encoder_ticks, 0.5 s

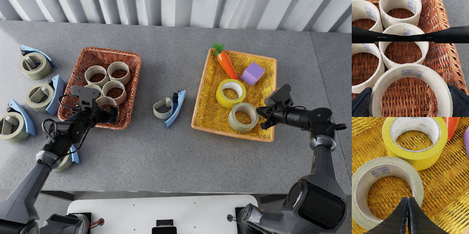R joints -29 90 -62 43 59 -89, 350 -342 102, 51 43 -75, 63 -78 -2, 0. L joints -12 83 -51 -11 21 7, 374 199 107, 68 -19 -71, -22 -97 5, 82. Camera -2 -1 868, 40 -5 -92, -4 -100 4
1715,3071,1342,2540,2719,1034,0,1908,2991,1462,1924,2283,2127,82

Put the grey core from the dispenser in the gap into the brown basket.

1669,3069,1324,2565,2738,1012,0,1915,3031,1490,1929,2198,2154,72
